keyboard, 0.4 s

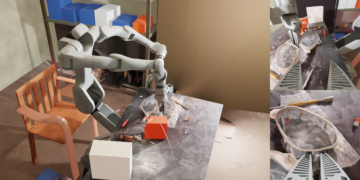R 201 1231 1523, 12 99 7, 55 0 -84, 25. L 140 1160 1741, -25 58 -78, -94 6 35, 88. Camera 1258, 0 56 83, 100 0 0

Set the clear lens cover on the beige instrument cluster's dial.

R> x6 L> x1
